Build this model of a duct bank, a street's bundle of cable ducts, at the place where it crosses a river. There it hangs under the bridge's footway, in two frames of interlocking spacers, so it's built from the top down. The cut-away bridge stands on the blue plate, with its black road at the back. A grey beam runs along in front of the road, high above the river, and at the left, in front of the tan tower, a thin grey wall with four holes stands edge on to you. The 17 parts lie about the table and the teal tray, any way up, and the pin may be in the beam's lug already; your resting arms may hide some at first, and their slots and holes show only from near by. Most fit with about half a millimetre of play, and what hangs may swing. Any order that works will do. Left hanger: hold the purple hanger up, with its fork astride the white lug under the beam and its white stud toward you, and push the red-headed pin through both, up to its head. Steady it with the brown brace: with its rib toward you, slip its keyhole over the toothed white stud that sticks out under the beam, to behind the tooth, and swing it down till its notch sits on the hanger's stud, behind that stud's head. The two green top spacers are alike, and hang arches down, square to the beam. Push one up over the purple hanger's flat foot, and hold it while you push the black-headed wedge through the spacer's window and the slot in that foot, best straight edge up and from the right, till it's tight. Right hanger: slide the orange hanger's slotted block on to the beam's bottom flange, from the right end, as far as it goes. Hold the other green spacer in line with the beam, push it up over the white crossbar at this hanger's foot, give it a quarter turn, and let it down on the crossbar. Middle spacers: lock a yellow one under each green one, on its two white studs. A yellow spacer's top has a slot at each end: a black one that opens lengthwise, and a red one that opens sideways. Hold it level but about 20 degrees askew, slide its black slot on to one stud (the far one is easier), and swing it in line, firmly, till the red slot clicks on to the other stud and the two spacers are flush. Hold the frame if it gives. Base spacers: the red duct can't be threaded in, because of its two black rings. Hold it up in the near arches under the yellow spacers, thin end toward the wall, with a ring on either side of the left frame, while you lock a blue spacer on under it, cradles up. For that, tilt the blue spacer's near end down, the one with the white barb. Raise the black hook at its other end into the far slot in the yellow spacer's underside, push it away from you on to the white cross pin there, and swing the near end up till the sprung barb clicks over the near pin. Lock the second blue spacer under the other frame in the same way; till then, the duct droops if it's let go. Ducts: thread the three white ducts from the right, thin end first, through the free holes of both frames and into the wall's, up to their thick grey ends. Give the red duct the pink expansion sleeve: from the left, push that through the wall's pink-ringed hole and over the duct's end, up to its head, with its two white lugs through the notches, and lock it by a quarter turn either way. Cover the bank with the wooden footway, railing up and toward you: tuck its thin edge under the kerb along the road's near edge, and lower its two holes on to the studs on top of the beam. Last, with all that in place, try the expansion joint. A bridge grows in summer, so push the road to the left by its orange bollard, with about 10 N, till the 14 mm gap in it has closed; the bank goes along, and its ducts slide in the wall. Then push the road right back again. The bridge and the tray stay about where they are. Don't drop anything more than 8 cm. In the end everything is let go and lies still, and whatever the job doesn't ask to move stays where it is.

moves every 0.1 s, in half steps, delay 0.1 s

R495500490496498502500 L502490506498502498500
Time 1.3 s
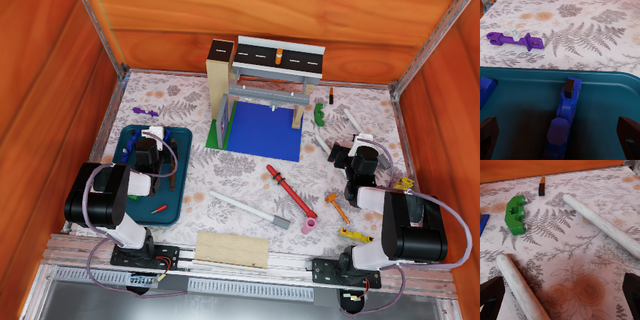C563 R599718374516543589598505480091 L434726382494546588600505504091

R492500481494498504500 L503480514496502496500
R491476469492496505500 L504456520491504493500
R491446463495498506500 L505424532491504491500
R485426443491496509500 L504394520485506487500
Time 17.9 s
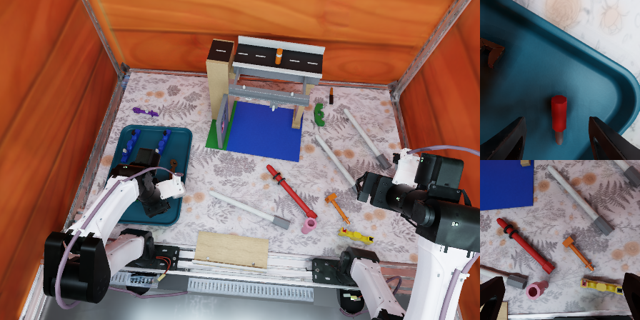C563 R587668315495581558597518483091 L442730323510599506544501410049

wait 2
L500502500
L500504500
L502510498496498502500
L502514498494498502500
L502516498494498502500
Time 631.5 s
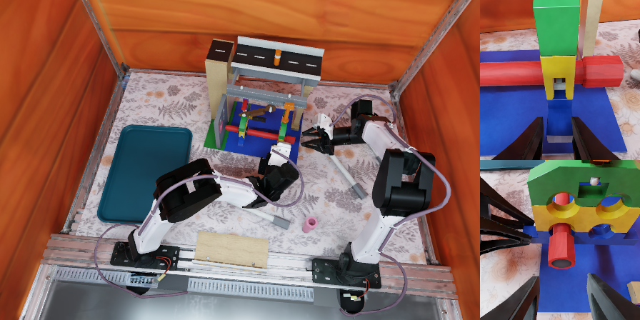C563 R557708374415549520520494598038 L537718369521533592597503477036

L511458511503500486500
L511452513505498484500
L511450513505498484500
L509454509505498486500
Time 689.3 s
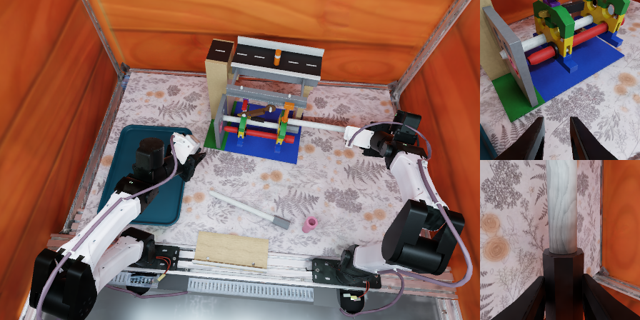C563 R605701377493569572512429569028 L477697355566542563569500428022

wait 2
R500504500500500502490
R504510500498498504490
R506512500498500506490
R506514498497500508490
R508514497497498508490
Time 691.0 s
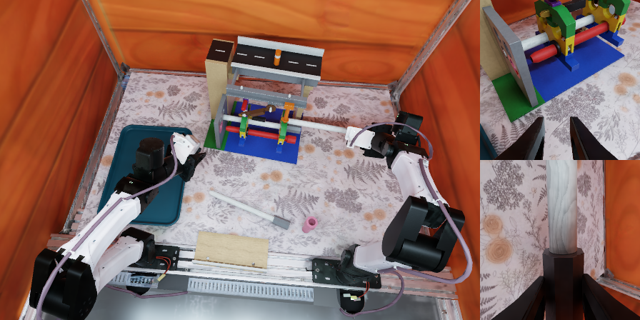C563 R605702377490569572514430569028 L477697355566542563569500428022

R502504498
R500504498
R500504498
R500504498
hold
R500504498
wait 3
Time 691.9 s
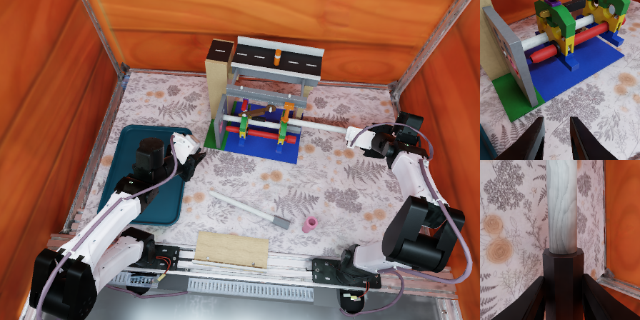C563 R605703376490569572515430570028 L477697355566542563569500428022

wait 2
R500496498
R500490494502500498490
R499484492
R499484492504500498490
R499482492
R497482492
R496480494
R496480496504502496490
R490478497504502496490
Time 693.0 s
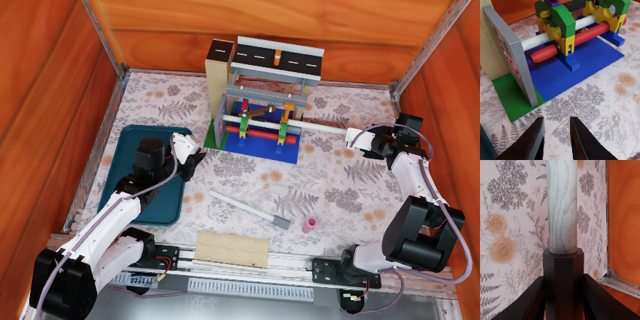C563 R606704376490569571515430570028 L477697355566542563569500428022

R484478499506502496490
R482476499505504494490
R480476500505502494490
R482474501505502494490
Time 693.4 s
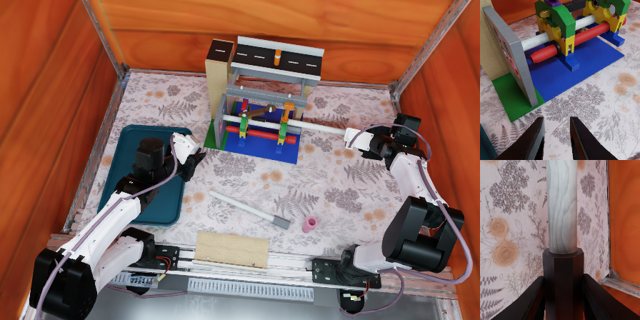C563 R604704376490570571516431570028 L477697355566542563569500428022

R484474501505504494490
R482476501505504494490
R482476501505504494490
R484474501505504494490
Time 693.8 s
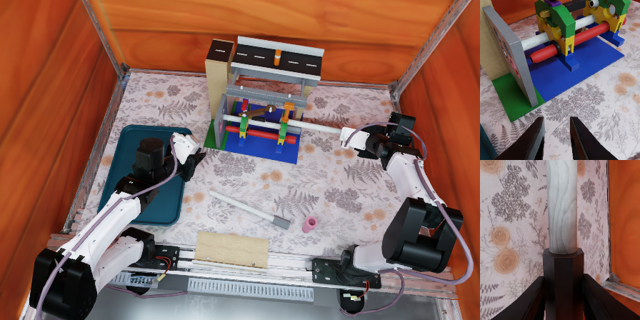C563 R601704376489570571516431570028 L477697355566542563569500428022

R486474503507504493490
R484474503507504491490
R484474503507502491490
R484472503507504491490
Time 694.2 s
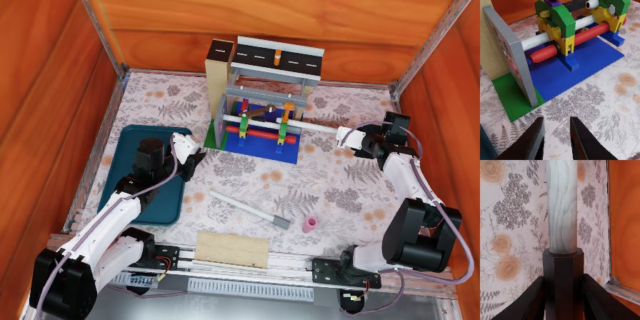C563 R599704377489570571517431570028 L477697355566542563569500428022

R486472501507504493490
R484472501507504493490
R486474501505504494490
R486476503505504494490
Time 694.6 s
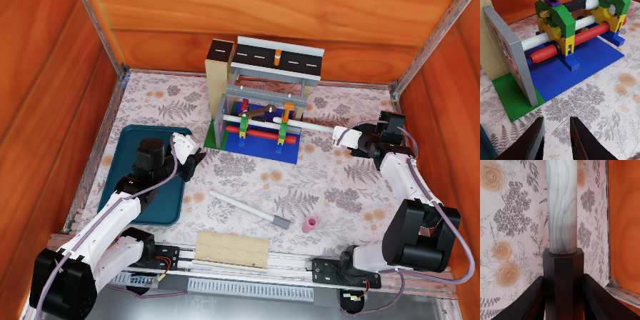C563 R596704377489570571517431570028 L477697355566542563569500428022

R486480503505504494490
R486482503504504494490
R486486505504504494490
R488488505504502494490
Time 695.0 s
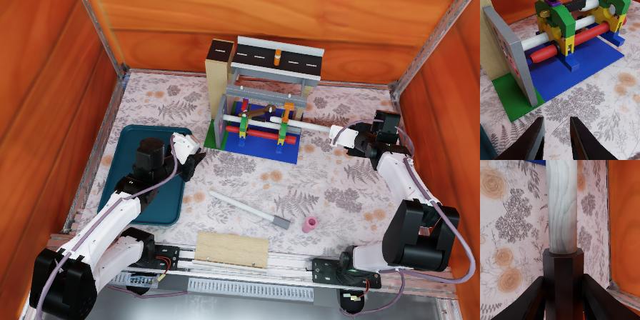C563 R593704378489570571517431570028 L477697355566542563569500428022

R491484507504502494490
R491480509505504494490
R489478511505504494490
R487474513507502493490
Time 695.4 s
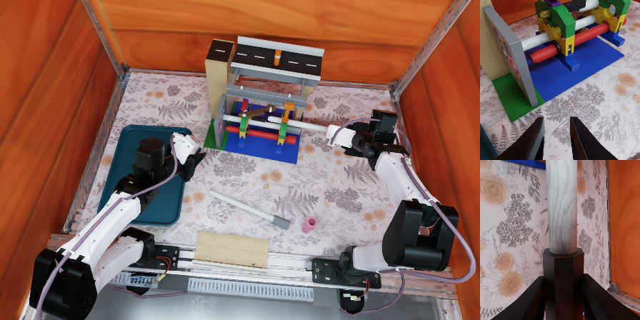C563 R591704378489570571517431570028 L477697355566542563569500428022

R489470515507502493490
R493470515507504491490
R489470515507504493490
R487470515507504493490
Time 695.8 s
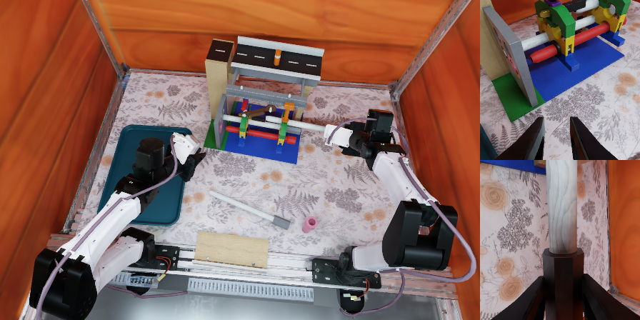C563 R589704378489570571517431570028 L477697355566542563569500428022

R485470517509502493490
R485468517509502493490
R485472515507502493490
R483474515507502493490
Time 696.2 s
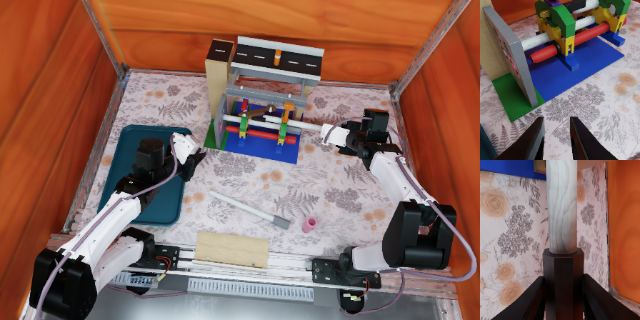C563 R587704379490570571517431570028 L477697355566542563569500428022

R481476514505502494490
R481476514505502494490
R487476513506502496490
R487478515506502496490
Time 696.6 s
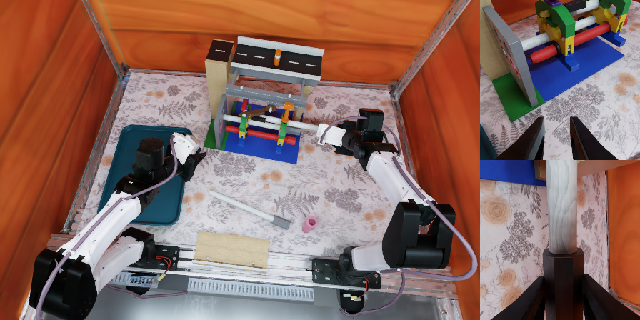C563 R584704379490570571516431570028 L477697355566542563569500428022

R485480515506500496490
R481480514506500496490
R479480514505500494490
R483480513505500494490
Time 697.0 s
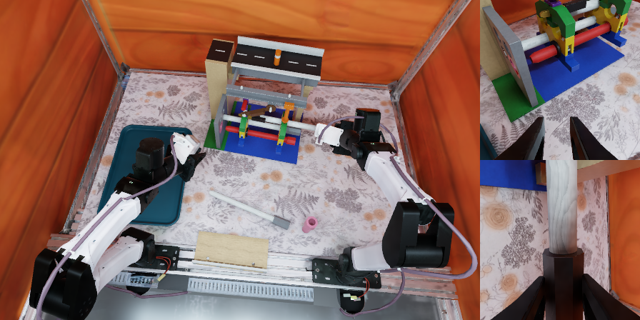C563 R582704379489570571517431570028 L477697355566542563569500428022

R483482513505500494490
R483484511504500496490
R481484512504498496490
R485484511504498494490
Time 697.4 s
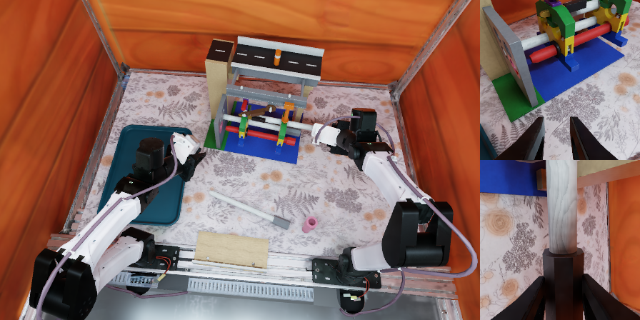C563 R580704379489570571517431570028 L477697355566542563569500428022

R489484511504500494490
R493482511504500494490
R495482510504500494490
R495482510505500494490
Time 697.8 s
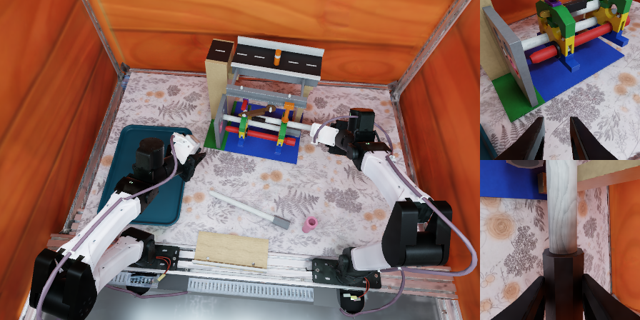C563 R579704380488570571517431571028 L477697355566542563569500428022

R495482510505500494490
R495482508504500494490
R498486506
R502488504
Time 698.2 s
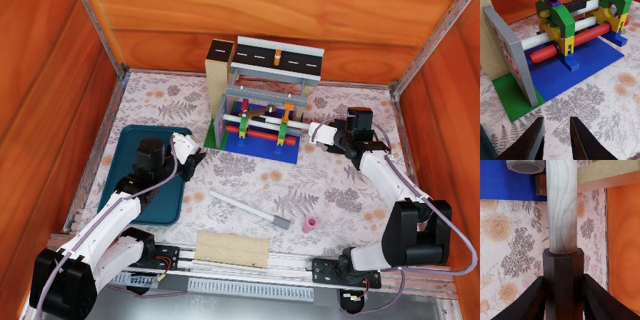C563 R578704380489569571516430570028 L477697355566542563569500428022

R504494500
R502496500
R500496500
hold
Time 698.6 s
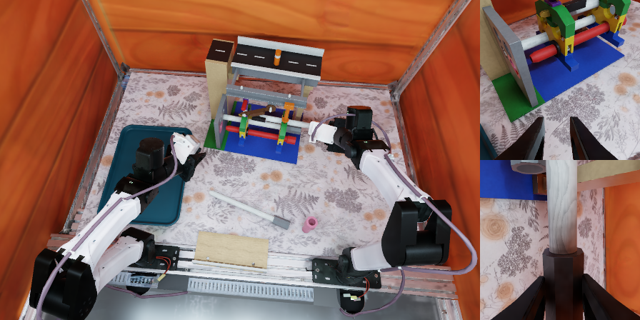C563 R578703381491569572515430570028 L477697355566542563569500428022

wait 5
R498502498
R494508496500498500490
R492512495
R490518495498498502490
R489518493
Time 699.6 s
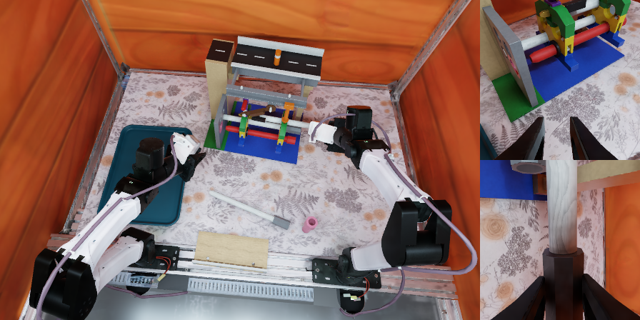C563 R578703381491569572514430570028 L477697355566542563569500428022

R488514497
R484512499
R482508501
R480504506500500502490
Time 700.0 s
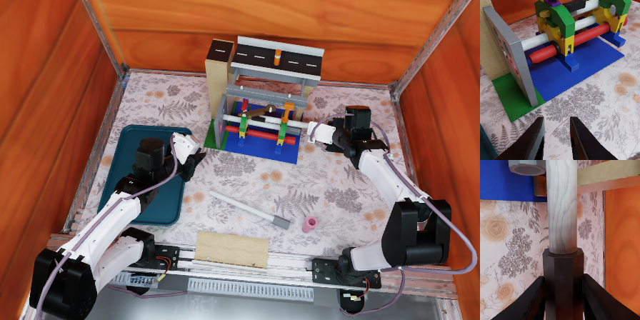C563 R578703381491569572514430570028 L477697355566542563569500428022

R481500508502500504490
R485500507
R483500507
R479500508
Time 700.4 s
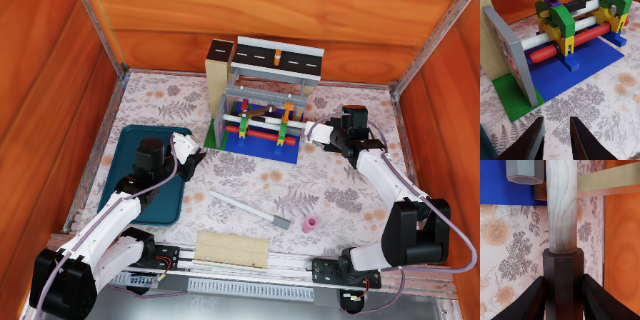C563 R576703381491569572513430570028 L477697355566542563569500428022

R475500510
R475500508
R475500508
R473500508
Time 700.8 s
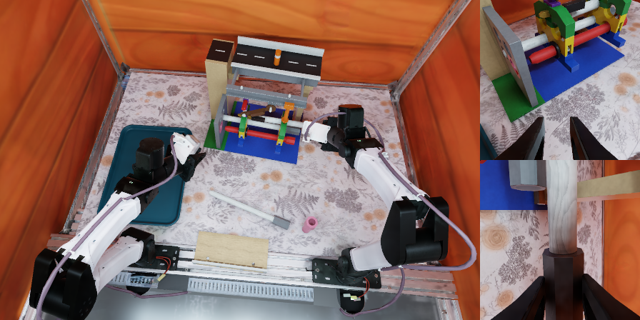C563 R574702381491569572513429570028 L477697355566542563569500428022

R473502508
R473502508
R473502508
R471500508
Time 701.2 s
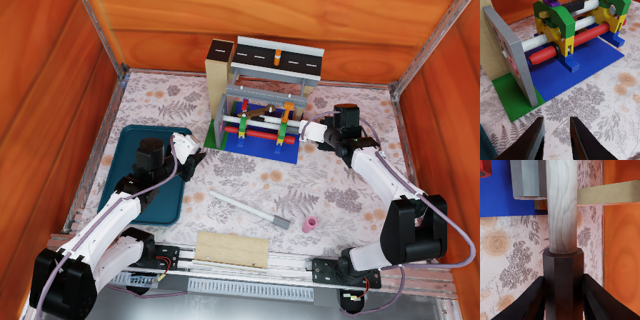C563 R571702382492569572514429570028 L477697355566542563569500428022

R469502509
R471502508
R472504504500498504490
R472508502498498504490
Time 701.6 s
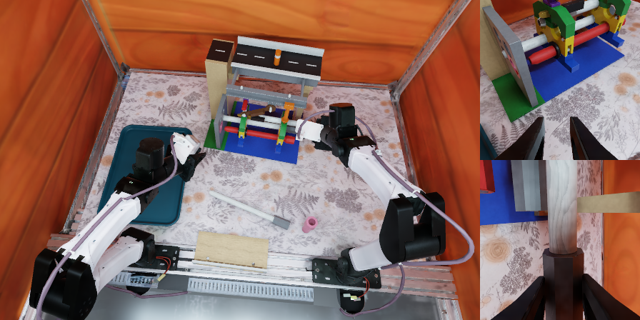C563 R569702382492569572514429570028 L477697355566542563569500428022

R472510500496498502490
R472514498494498502490
R472512496494498502490
R472514496494498502490
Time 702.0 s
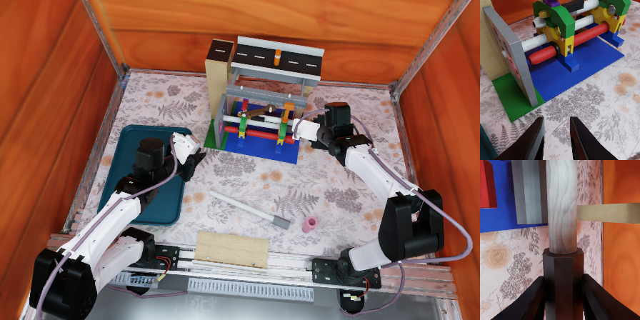C563 R566702383492569572514429570028 L477697355566542563569500428022

R472514496494498502490
R472514496494498502490
R472514496494498502490
R474514496
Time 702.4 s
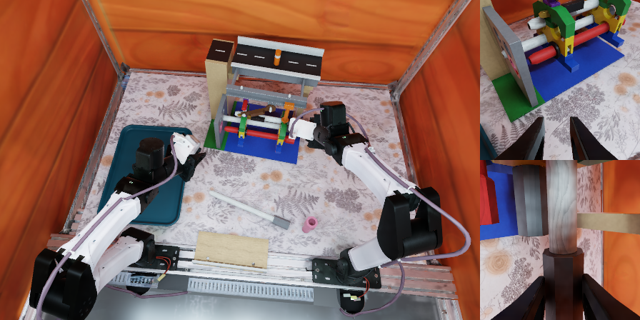C563 R564702384492569572514430570028 L477697355566542563569500428022

R472514498
R472514496
R470512496
R470512496
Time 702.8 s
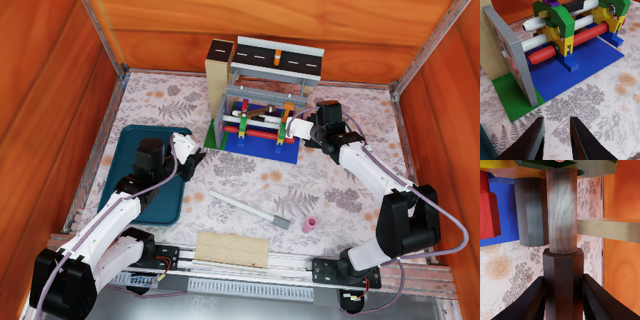C563 R562702384492570571514430570028 L477697355566542563569500428022

R468512499
R468512499
R500500500500500500490
R500500500
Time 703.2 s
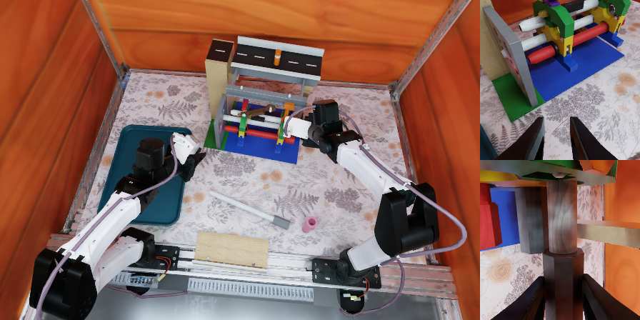C563 R560702384492570571515430570028 L477697355566542563569500428022

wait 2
R502500500502498502490
R506500502502496504490
R510504501502496506490
R508508501500496506490
R506506502502496506490
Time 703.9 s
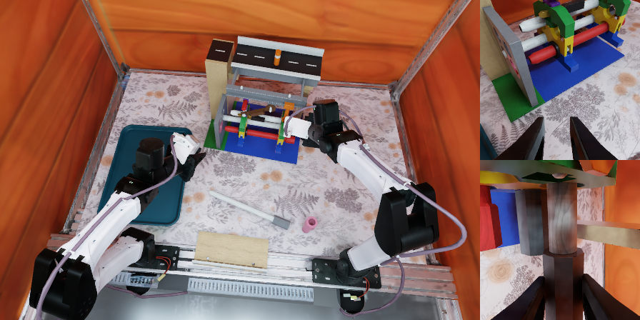C563 R560702384492570571514431571028 L477697355566542563569500428022

R502506500502498506490
R500506500
R500506500
R502506500
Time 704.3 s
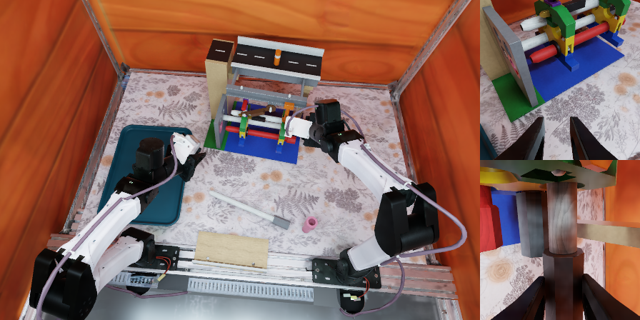C563 R561702385491570570514431571028 L477697355566542563569500428022

R502506500
R502506498
R500504498
hold
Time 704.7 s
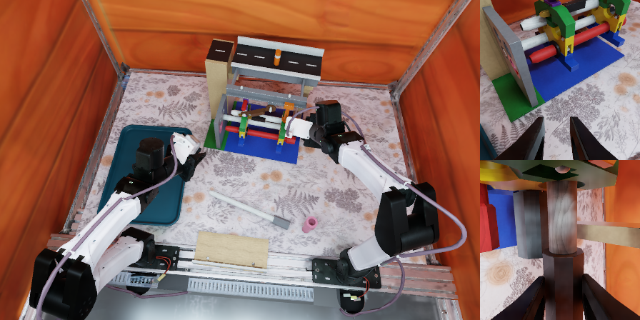C563 R561703385490570571515430570028 L477697355566542563569500428022

hold
R502498496
R502498496
R502498496
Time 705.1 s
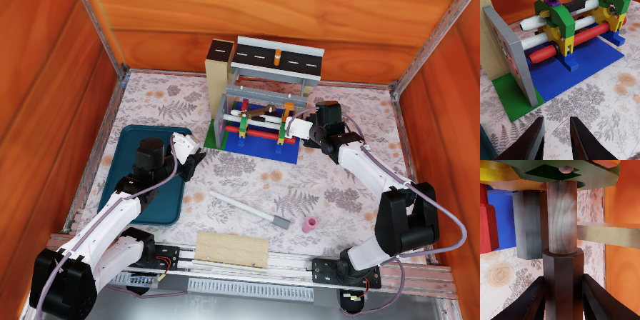C563 R561703385489569571515430570028 L477697355566542563569500428022

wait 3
R498504500496502496490
R496508500494504495490
R490508501494504495490
R486508503494506495490
R486506505494504495490
R483506507496504494490
R481506510496504494490
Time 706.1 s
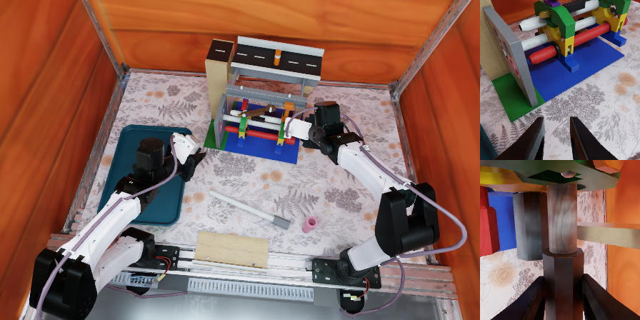C563 R560704384490570571516431570028 L477697355566542563569500428022

R479506512496504496490
R475508512496502496490
R475508514496502496490
R475508514496502496490
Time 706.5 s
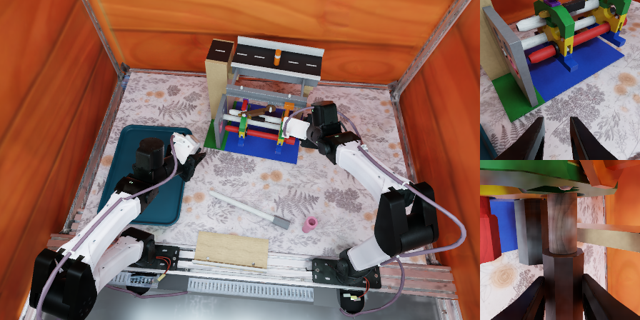C563 R559703384491570571516431570028 L477697355566542563569500428022

R473506514
R473506514498500496490
R471504514
R471504514
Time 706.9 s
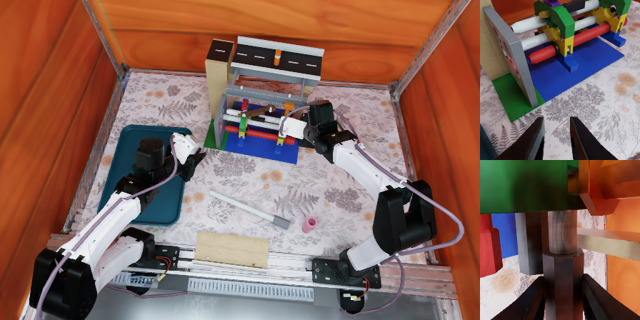C563 R557703385491570571516431570028 L477697355566542563569500428022

R469502515500500498490
R469502515
R467500515502498500490
R465498515
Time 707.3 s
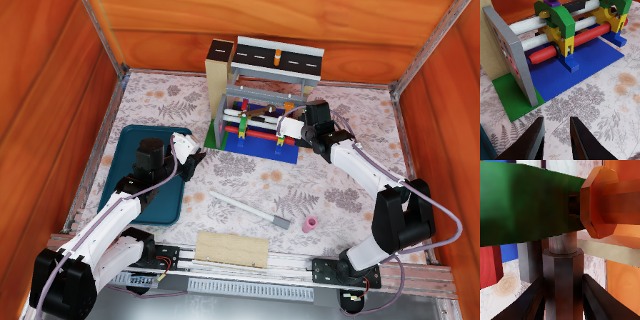C563 R555703385491570571516431570028 L477697355566542563569500428022

R467498517
R469496517
R471496516
R473496516
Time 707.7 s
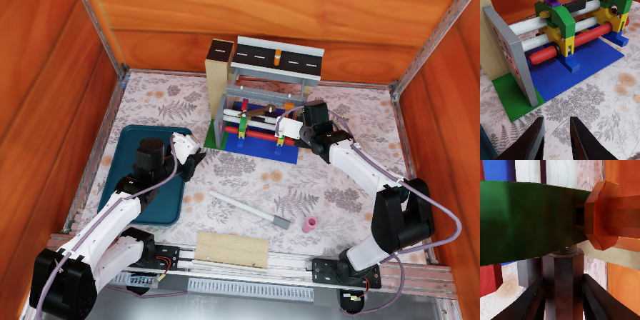C563 R554703385491570571516431570028 L477697355566542563569500428022

R473496516
R473496516
R479498514
R491498509
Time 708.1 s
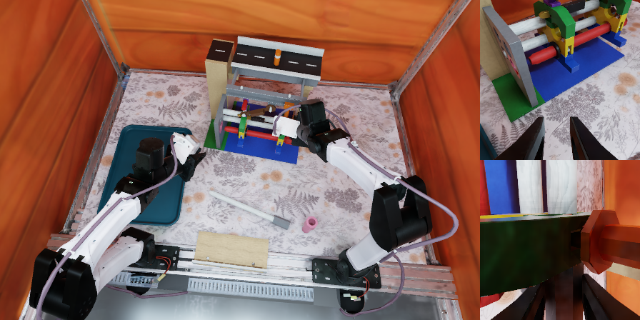C563 R551703386490570571515430570028 L477697355566542563569500428022

R498498506
R500498504
hold
hold
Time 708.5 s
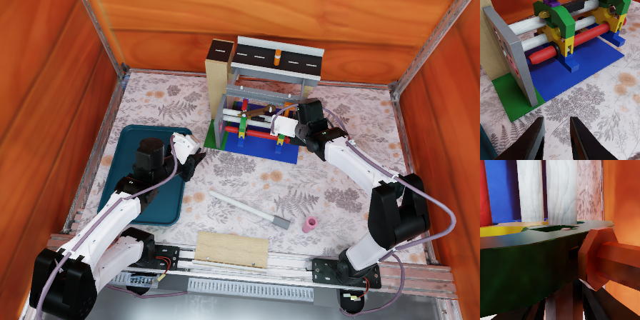C563 R550703386490570571515430570028 L477697355566542563569500428022

hold
R500500500 L508508495496506504510
R498500500500498502490 L517518491495510508510
R498500498500498502524 L527528482493518519517
R498500500500498500524 L536532475494526527511
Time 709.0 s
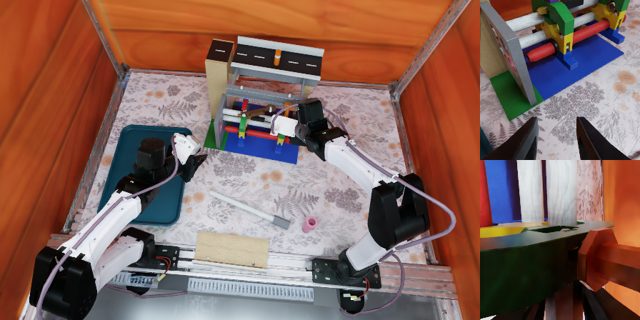C563 R550703386490569571515430570029 L478699354566544561568499426034

R498500500500498500521 L551536462497538538517
R500506496 L562542451498548546511
R503514492 L571554438496556554508
R503516490 L571562434495560559500
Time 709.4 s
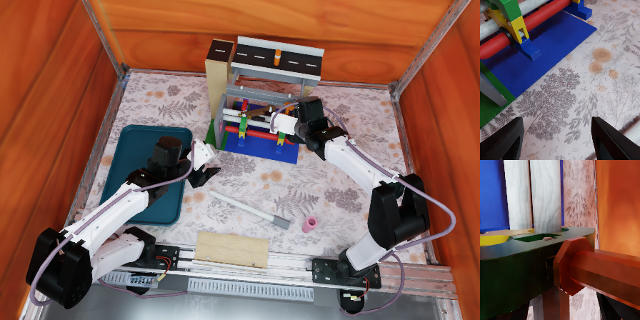C563 R549701388489568573516429568051 L488704347570556544550506413053

R508508477 L569566432495560561500
R513502465494500496500 L565566431495562561500
R516488451494500496500 L560566429495562563500
R519474434494500496500 L558566429495562563500
